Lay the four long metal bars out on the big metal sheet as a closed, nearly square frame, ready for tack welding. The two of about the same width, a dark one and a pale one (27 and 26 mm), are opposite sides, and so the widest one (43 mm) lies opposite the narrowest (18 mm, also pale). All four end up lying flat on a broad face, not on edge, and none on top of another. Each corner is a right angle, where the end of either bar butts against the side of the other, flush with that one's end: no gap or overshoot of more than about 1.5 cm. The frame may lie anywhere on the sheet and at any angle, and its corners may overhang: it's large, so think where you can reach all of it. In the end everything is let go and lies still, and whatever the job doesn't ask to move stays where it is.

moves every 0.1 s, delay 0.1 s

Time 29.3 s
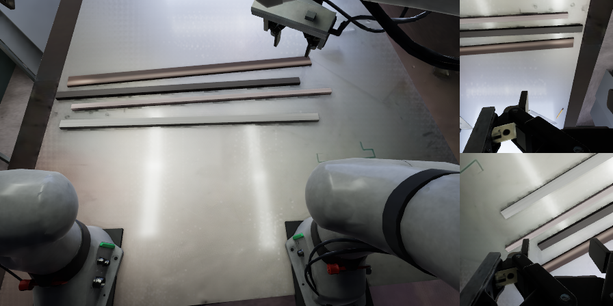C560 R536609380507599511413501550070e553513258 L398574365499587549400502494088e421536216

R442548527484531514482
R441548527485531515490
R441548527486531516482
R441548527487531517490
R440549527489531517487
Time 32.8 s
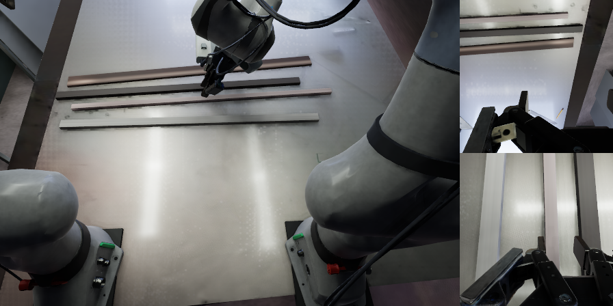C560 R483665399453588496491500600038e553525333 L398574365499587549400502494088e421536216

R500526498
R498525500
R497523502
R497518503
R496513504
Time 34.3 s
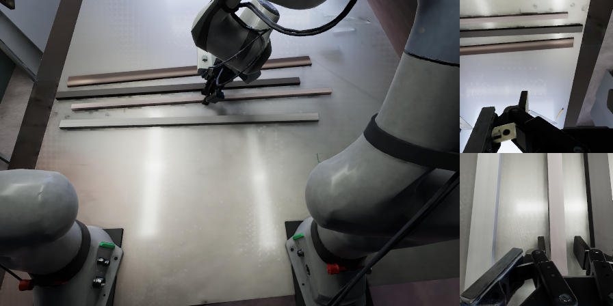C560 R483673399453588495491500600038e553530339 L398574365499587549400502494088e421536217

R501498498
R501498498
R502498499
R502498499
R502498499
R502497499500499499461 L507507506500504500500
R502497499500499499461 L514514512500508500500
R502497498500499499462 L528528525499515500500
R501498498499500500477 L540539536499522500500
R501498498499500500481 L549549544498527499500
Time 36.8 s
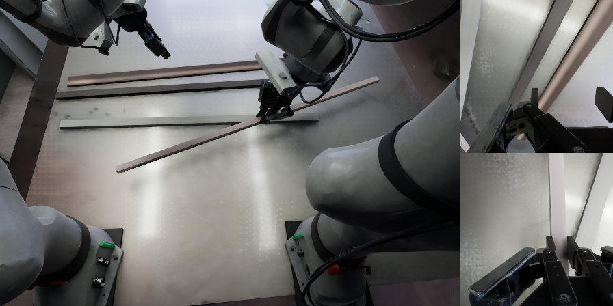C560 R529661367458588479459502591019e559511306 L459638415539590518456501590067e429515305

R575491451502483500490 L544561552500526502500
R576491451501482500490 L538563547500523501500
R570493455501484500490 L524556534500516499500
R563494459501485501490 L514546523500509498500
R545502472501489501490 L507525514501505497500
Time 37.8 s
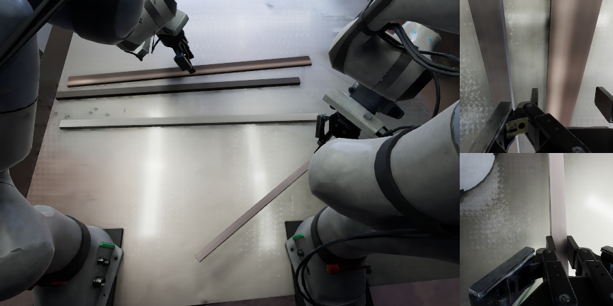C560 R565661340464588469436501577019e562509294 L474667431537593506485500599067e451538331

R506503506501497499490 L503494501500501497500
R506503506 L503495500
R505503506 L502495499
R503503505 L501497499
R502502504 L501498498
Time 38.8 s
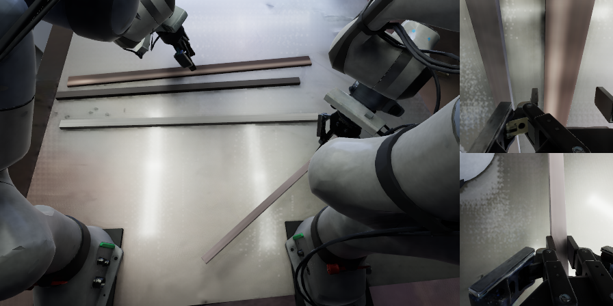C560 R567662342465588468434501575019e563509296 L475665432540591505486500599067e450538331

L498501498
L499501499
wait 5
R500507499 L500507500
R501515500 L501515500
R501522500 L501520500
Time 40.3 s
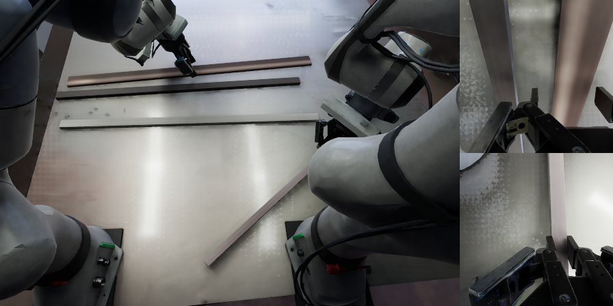C560 R567670341466588468434501575019e567511303 L475670430541591504486502599067e450539333

R498509503 L500509510
R499506504 L500508510
R499505503 L500507509
R498505503 L501506508
R498505502 L501504506
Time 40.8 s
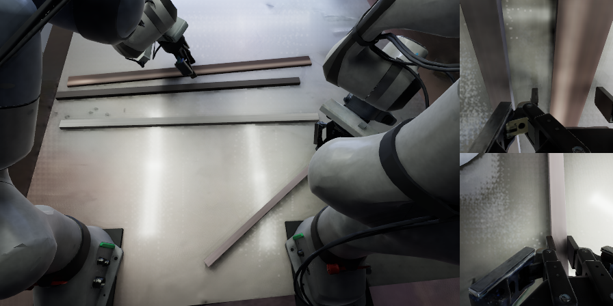C560 R567671341466588468433501575019e569511306 L475672431540591505486501599067e450540334

R498505502 L501502503
R498504501
R498503501
R498502501 L500498499
R498501502 L500498499
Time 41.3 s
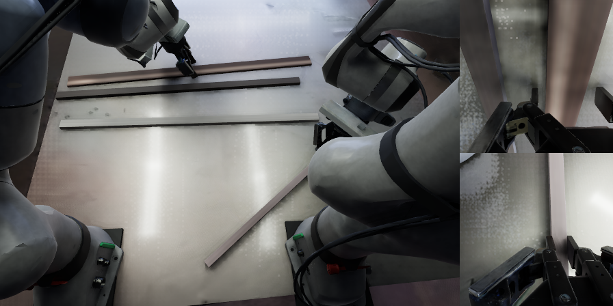C560 R567672341466588468433501575019e569512307 L475673432540592505486500599067e451542335

R498500502 L500498499
R498499501 L500498498
L500498498
L500498498
L500498498
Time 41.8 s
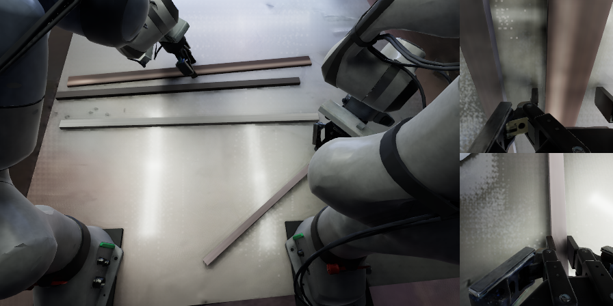C560 R567673342465588468434501575019e570512308 L475673432540592505486500599067e451542335

L500498498
L500498498
L500498498
L500498498
R500500499 L500498498500500499460
R500501500 L499498498500500500460
R500501500500500500524 L499499498500500500460
R500502500500500500524 L499500497500500500460
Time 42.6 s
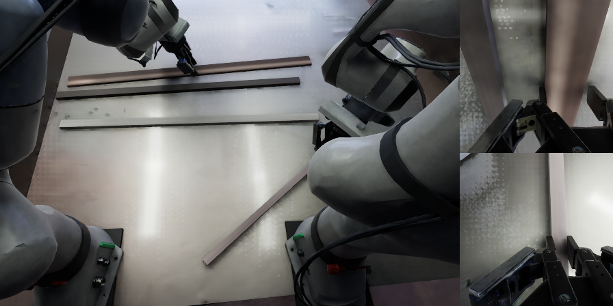C560 R567673342465588468434501575019e570512308 L475673432540591506486500599048e451542335

R500502499500500500524 L499500498500500500460
R500502499500500500517 L499500498500500500460
R500501499 L499492498500500500460
R500500499 L499484498
R500488499 L497468503
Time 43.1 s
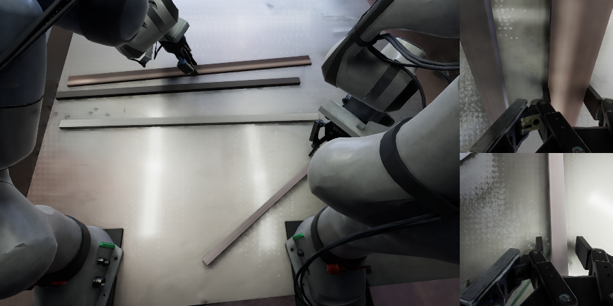C560 R567673342465588468434501575043e569512307 L475673432540591506486500599044e450541334

R500475499 L495451508500498500490
R494454504501495499500 L484448532501492500490
R487435508502490497500 L472451552500485499490
R475442516505481494500 L462463568499480499490
R467456520507474491500 L457476579498478499490
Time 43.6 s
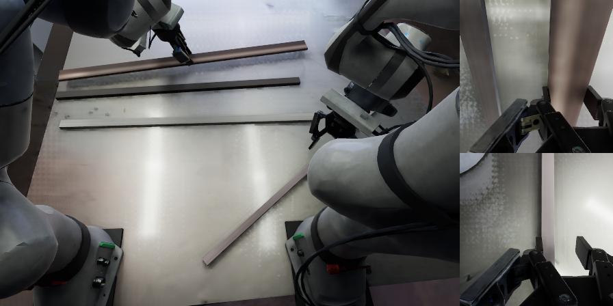C560 R564663345465588468430498571043e565510300 L470663438540591511478499597044e447539334

R461477521508469490500 L457487586498477500490
R459491521507467490500 L460495589498478501490
R461499524508467491500 L463499590498478502490
R463502529509467492500 L466499590498479502490
R463504532509467493500 L471499583498481502490
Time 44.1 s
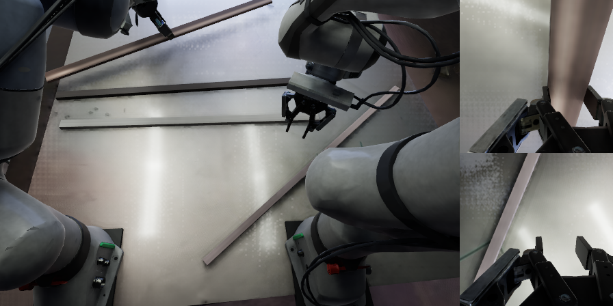C560 R547653354485594470408498539043e555508288 L451660465537590522449500586044e440549344

R462505533509466495500 L475499577498483502490
R459507535509466497500 L485505557498489502490
R458508536509466499500 L495511541498494502490
R456509536509466500500 L504509525498498503490
R455509537509465500500 L510504515498500503490
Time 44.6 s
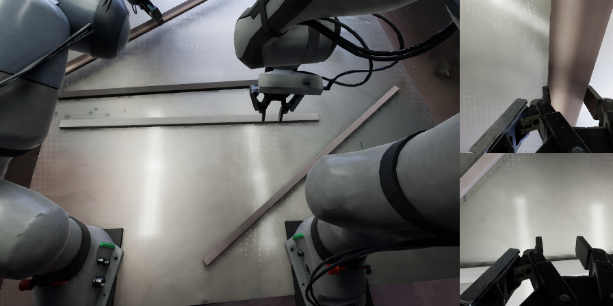C560 R531652365500598481400500498043e553509291 L439663485533590528434501575044e434566354

R454509537509465501500 L513497510498500503490
R452509537508465502500 L512492508
R451508537508466504500 L510490506
R450508537508466505500 L509491505
R450509537507466506505 L508492506
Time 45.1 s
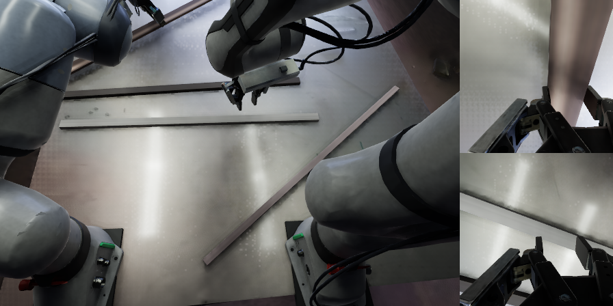C560 R514652377503600495411500455043e552510300 L440665487532591527433501575044e433571355

R449509536507466506505 L506493507
R448509536506466507505 L505496506
R447509537506465508500 L504498504
R447509537505465509500 L502500501
R446509537505466509500
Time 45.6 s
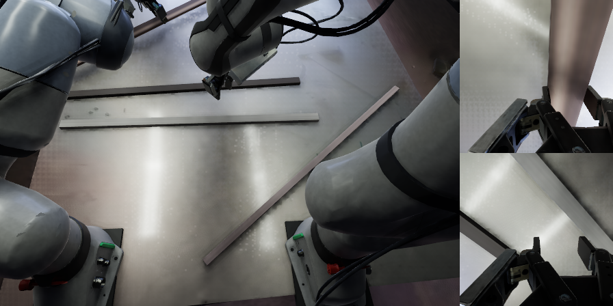C560 R497652388495600505438500422048e552513311 L442663488530592526433500575044e434573356

R446509537504466510500 L498499499
R445509537503466511500 L498498499
R445508538502466512500 L498498499
R445508540502466512500
R447516539501468512500
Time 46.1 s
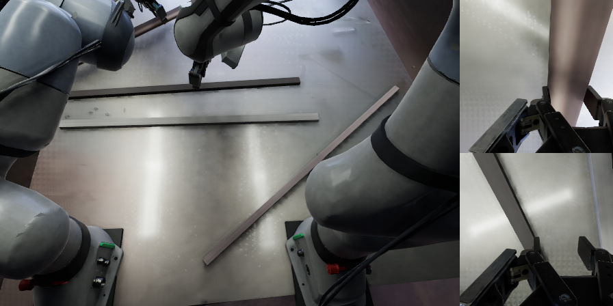C560 R478653399481598505478500402048e552520325 L442663488530592527433500575044e434573356

R449525537499469512500
R463534528498478509500
R476540520497487506500
R487532513498494503500
R493519509499497502500
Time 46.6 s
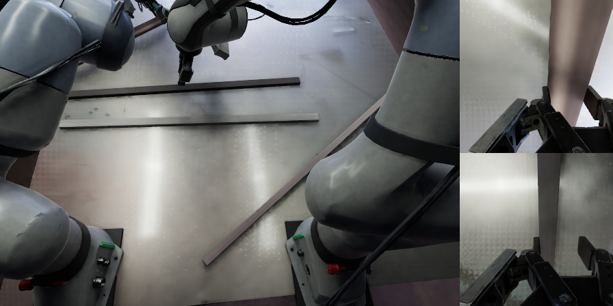C560 R465661408470595497508499400048e554533342 L442663488530592527433500575044e434573356

R494507507
R495501507
R496499506
R496500505
R497501504
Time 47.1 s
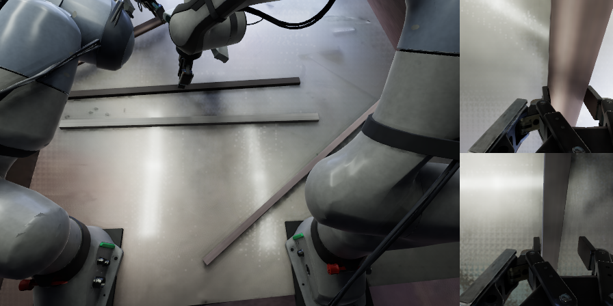C560 R464664409469595496510499401048e554537345 L441663488530592526433500574044e434573356

R497501502
R497502501 L502500500
R498502500 L502501501
hold
hold
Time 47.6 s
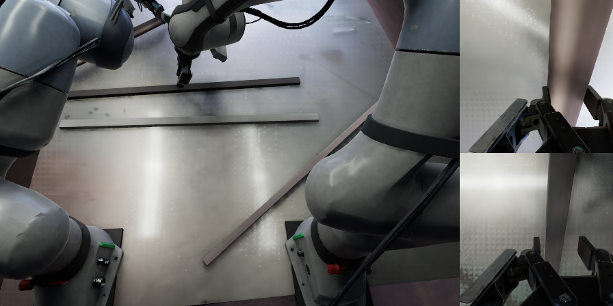C560 R463665410469595496511500401048e554537346 L442663488530592526433501574044e434572356

hold
hold
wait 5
R501508499 L498508502
R500516499 L497516502
R500522499 L497523502
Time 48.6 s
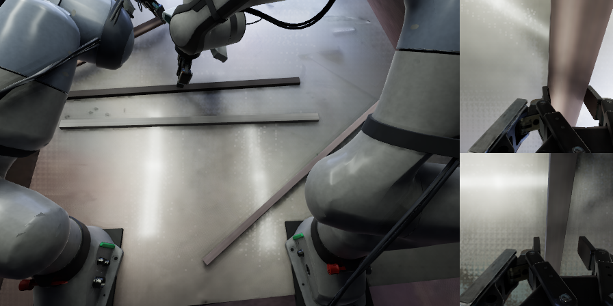C560 R463665410469595496510499401048e555538347 L442663488530592526433501575044e434573356

R500525500 L498529502
R499522501 L499527503
R498517502 L501523504
R497510503 L502516505
R497505504 L502510507
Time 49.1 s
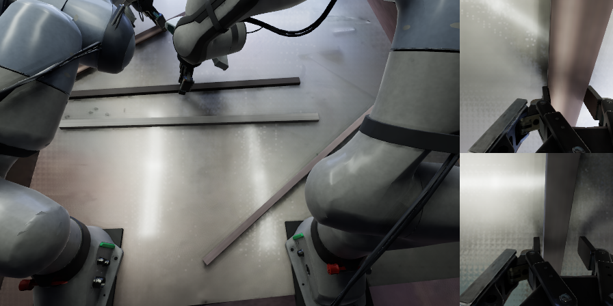C560 R464672408469595495510498401048e555541349 L441671487530592526433501574044e433576357

R498502505 L501506507
R498502505 L501504506
R499502505 L501504505
R499502504 L501504505
R499501502 L501504505
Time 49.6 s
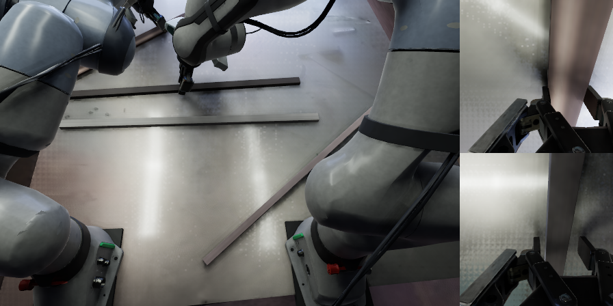C560 R464673409469595496510499401048e554542350 L441672487530592526433500574044e433577357

L501504505
L501503504
L501502502
hold
L501501498
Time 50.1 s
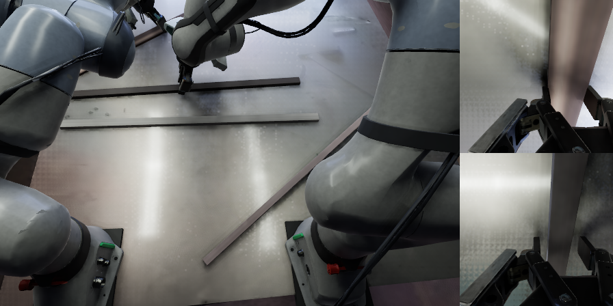C560 R463673410469595496510499401048e553542350 L441673489530591527434499575044e432579357

L501501498
L501502498
L501501498
L501501498
L501501498
L501501498
L501501498
L501501498
L500501498
L500501498
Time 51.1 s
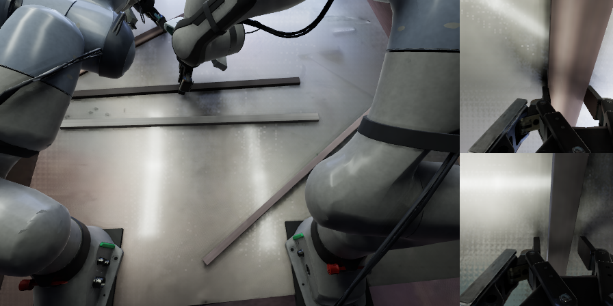C560 R463673410469595496510499401048e553542350 L441673489530591527434500575044e432580357

hold
R500500500500501500460 L500503499
R500500500500501500460 L499504500
R500500499500500500460 L499504500500500500525
R500500499500500500467 L499505500500500500525
R500500499500500500473 L499505500500500500525
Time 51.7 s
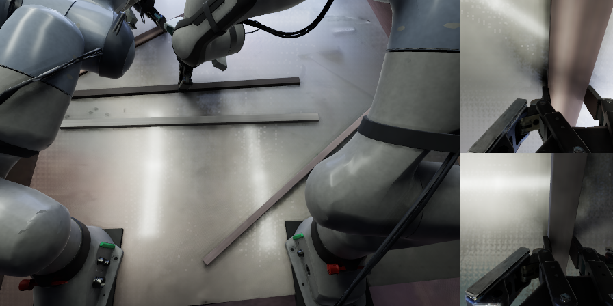C560 R463673410469595496510499400027e553542350 L441673489530591527433500575046e432580357

R500500499500500500473 L499505500500500500520
R500492499500500500473 L498505499500501500508
R500484499 L498506498
R505467502 L498496498
R509449505500502500490 L498486498
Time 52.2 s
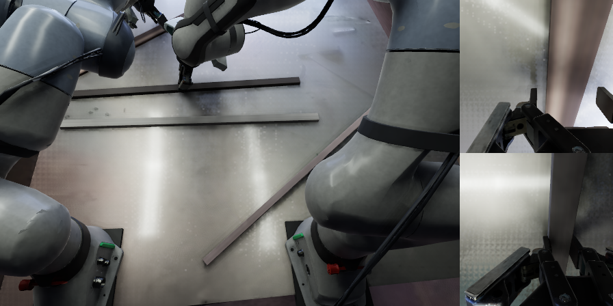C560 R463673410469595496510499400027e554542349 L442672489530591527433500574069e432579357

R531447519500506499490 L498468493
R552450532501510498490 L498453487
R570463541501513498490 L495446473
R578474543501514498490 L493446459498501502500
R578482542501514499490 L493451446497502503500
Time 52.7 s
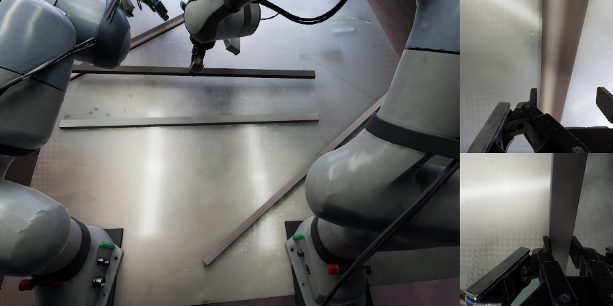C560 R476662421468595500497499400027e560537346 L442659490533590530432500573069e432571355

R575485542500514499490 L493456438497503504500
R572484543500514499490 L493466441498503504500
R569482546501514499490 L493475446498503504500
R567480549501514499490 L493488459499503505500
R566480550501514500490 L493499471500503505500
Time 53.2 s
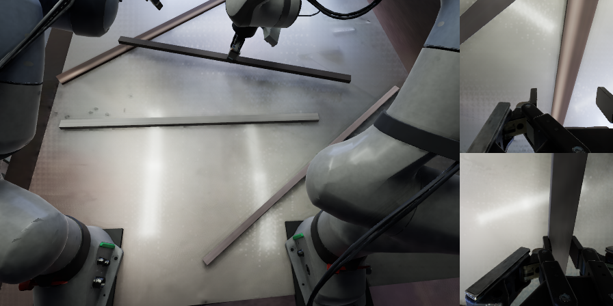C560 R507663437470595507476499403027e570537345 L441642477534590528432503573069e435550347

R565481551500514500490 L493505481500503505500
R565483552500514501490 L493507486501503505500
R564486554500514502490 L494506489501504505500
R564488556500515502490 L494504491501504505500
R564489557500515502490 L496503491501503504500
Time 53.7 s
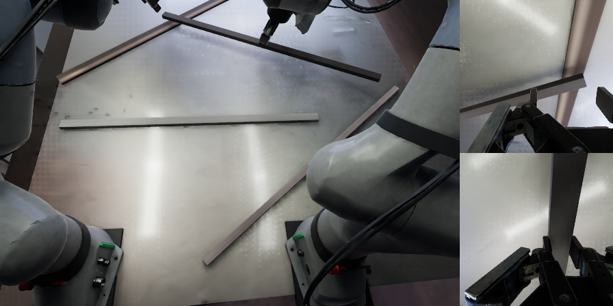C560 R535661454474596513457501410027e576540347 L440642473533590527432502574069e436545344

R564489558500516502490 L497501493500501503500
R564488558500516503490 L498499495
R564487559500516503490 L499499497
R565486559500516503490
R565486560501517503490
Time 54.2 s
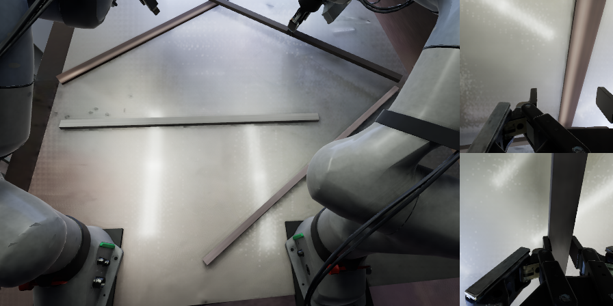C560 R563662471477596518439501420027e582550352 L439642471530591527434500575069e437544342

R559488557501515503490 L499501502
R553490553501514502490 L500501502
R535497542501510502490 L500501502
R519502532501506502490 L500501502
R503500522501503502490 L500501502
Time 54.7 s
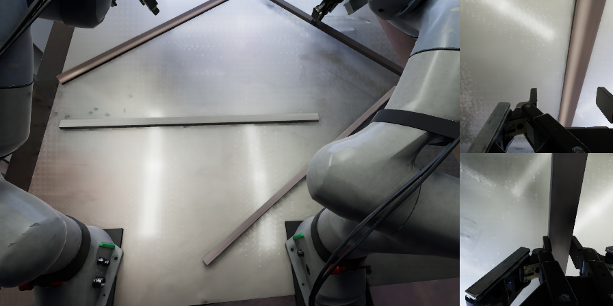C560 R586663486480596522426500432027e586565358 L439642471530591527434500575069e436543342

R496494516 L500501502
R494486512 L500501502
R496481509 L500501502
R498479508 L500501502
R499480507 L500501502
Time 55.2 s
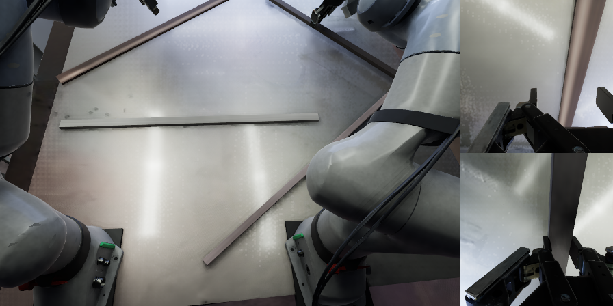C560 R586667489480595522425500434027e585572360 L439642471530591527434500575069e436543342

R499483505 L500501502
R499489503 L500501502
R499496500 L500501502
R499500498 L500501502
R500501497 L500501502
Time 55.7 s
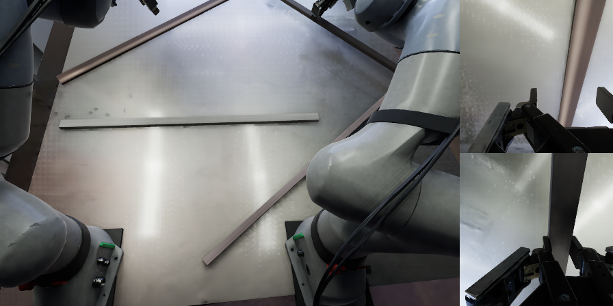C560 R586662491479595523425500434027e584572360 L439642471530591527434500575069e436543342

R500501498 L500501502
R500501498 L500500502
hold
hold
hold
hold
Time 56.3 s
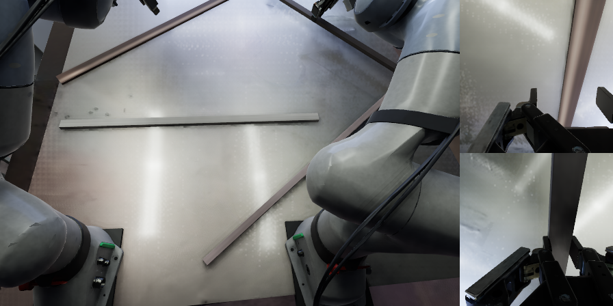C560 R586663491479595523425499434027e584572360 L439642471530591527433500575069e437544342

hold
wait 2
R501498500
R501506500 L503501493499496501500
R500515501 L505502487498492502500
R501522501 L510504475496483504500
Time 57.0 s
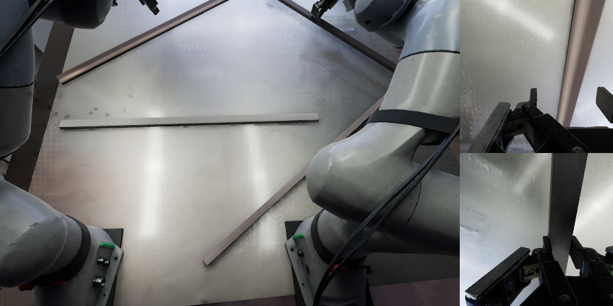C560 R585663490479595522425499434027e584572360 L439642472529592527432500573069e437544342

R501527503 L514505463494476506500
R501526505 L517504451492472506500
R501524507 L518501443492470506500
R500519508 L516499440491468505500
R500515509 L513498438491467504500
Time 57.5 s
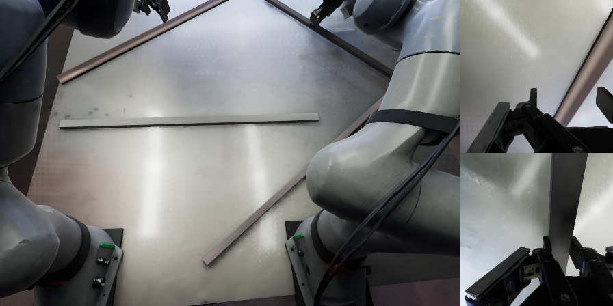C560 R585670488479596521425498434027e584574361 L445646463513596525412500548069e446541336

R500511510 L511499438490467502500
R501509510503499500490 L510500439490468501500
R499507509503499500490 L510502439489468500495
R498506507503499500490 L511502438488468499495
R496506506 L512502438487468498492
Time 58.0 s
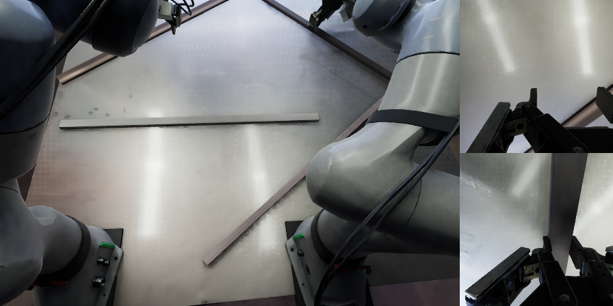C560 R585671488479596521425498434027e584575361 L451647446499599517400498507067e456537326

R495506504 L513501438487468496500
R495506504 L513501439488468495495
R496504504 L513500439488468494500
R496503504 L514500438488468493495
R497502504 L515499437488467492500
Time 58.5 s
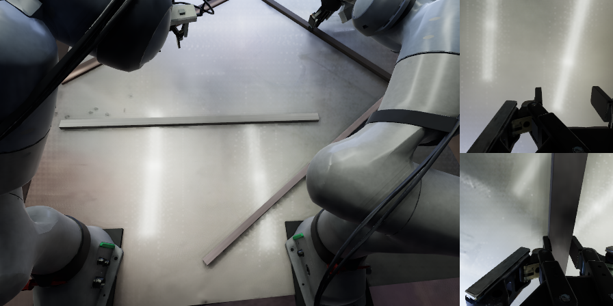C560 R585672489479595522424498435027e584575361 L457650429497600503406498465059e460535319

R497502504 L517499437489467490495
R497502503 L519500437490467489500
R498502503 L521500437490467487495
R499502502 L522500436491467486500
R500502502 L523500436491467484500
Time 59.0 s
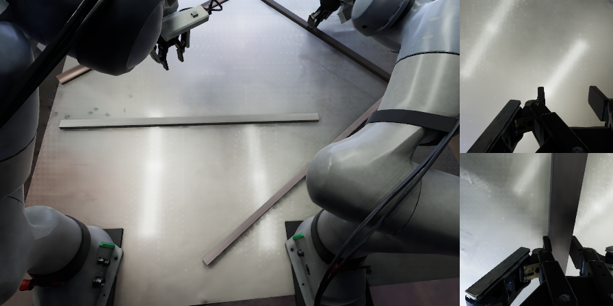C560 R584672489479595522425499434027e584575361 L462652413504600492429497430053e459530313

R500501502 L523500436492467484500
R500502502 L523500437494466483500
R500502501 L522500438496466483500
R500501501 L523501437497466483500
L523501436497466482500
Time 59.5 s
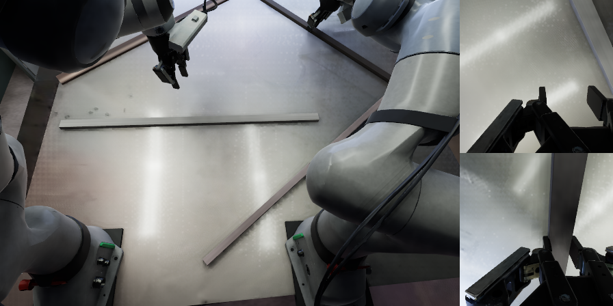C560 R584672489479595523425499434027e584575361 L469654397520598491464499407051e453522305

L522509436497467482500
L521518437498469482500
L514526450498478487500
L507532463499488492500
L502523478500496496500
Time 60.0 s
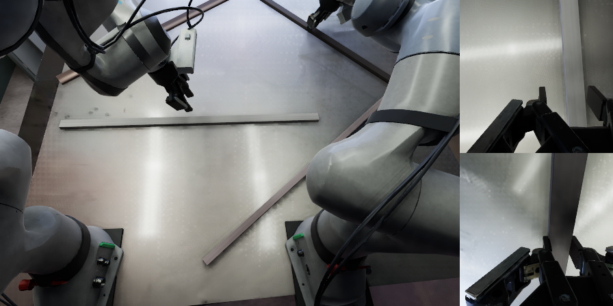C560 R584673489479595523425499434027e584575361 L477659381538592501502500400051e445516299

L497515489
L494509494
L495504496
L497502496
L497502495
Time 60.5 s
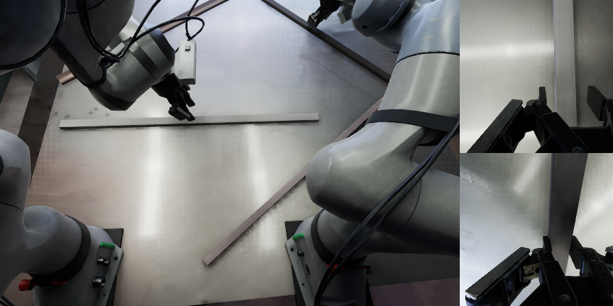C560 R584672489479595523425499434027e584575361 L477664378540592502505500400051e448518300

L497502494
L498502494
L499500496
L500499497
L501498499
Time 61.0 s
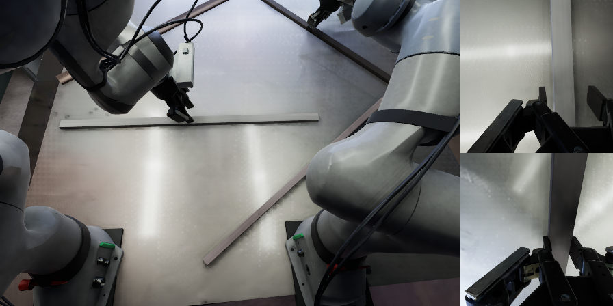C560 R584672490479595523425499434027e584575361 L476665377540592502504500400051e448518300

L501498499
L501497499
L501497499
L502497499
L502498499
L501498499
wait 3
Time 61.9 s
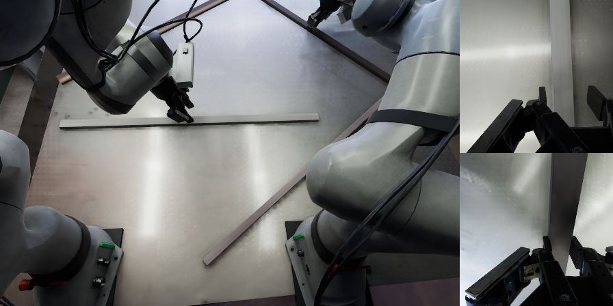C560 R584672490479595523425499434027e584575361 L476664377541591502504500400051e447517300

hold
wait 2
R500502500 L500508500
R501504499 L500516500
R501504499500500500525 L500522501
R501504499500500500525 L498528502
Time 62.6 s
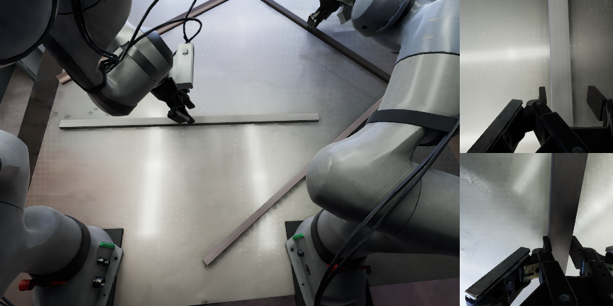C560 R584673489479595523425499434027e584575361 L477665376542591503504501400051e447517300

R501503500500500500525 L496527503
R501504499500500500519 L497524504
R501508495499500500506 L499518506
R500510493 L502513508
R500500493 L502510508
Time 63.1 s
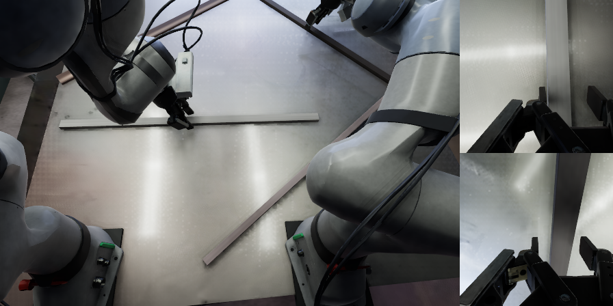C560 R584671491479595525425500434052e584575361 L476670375541591503505501400051e451520302

R500488494 L502509507
R500469490499500499512 L502509507
R499453485499500499512 L502509506
R497445471498500500528 L501509506
R495443458497500500517 L499509504
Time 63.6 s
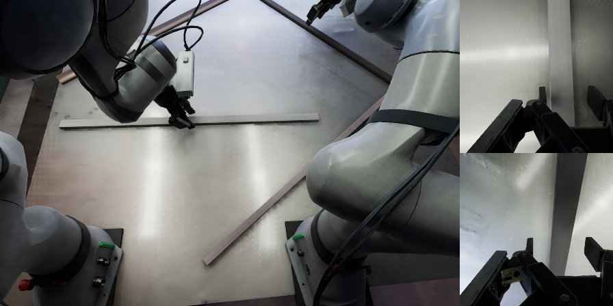C560 R584664492479594526425502434063e584570359 L477670376542591503505501400051e452521303

R495447446496500500524 L498507502
R495452440496500499512 L498504501
R496463444496501499508
R497472450497501499500 L500497499
R498485464 L501496499
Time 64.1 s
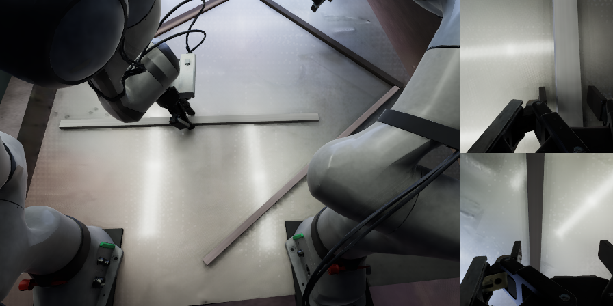C560 R583644480478595524426499433088e586549351 L476673377540592502504500400051e456523304

R499495476 L501496499
R500501485 L501496499
R501504490 L501496499
R501503493 L501496499
R501500494 L501496499
